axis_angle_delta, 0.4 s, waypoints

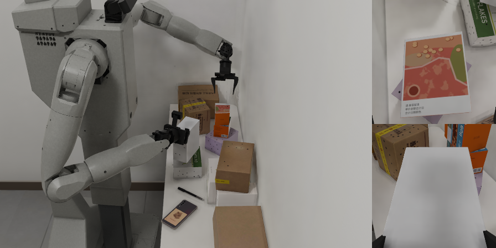R 329 75 268, 30 87 -39, 95 -33 -1, 65. L 509 397 297, 0 -65 -76, -100 1 0, 89. Camera 505 -1542 1421, -8 82 -56, 100 10 0

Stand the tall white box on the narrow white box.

right position: 0.1 2.6 -2.0; rotation: -0.04 0.14 0.99 5.9; gripper: 5.5
left position: 0.0 0.0 0.0; gripper: 9.0
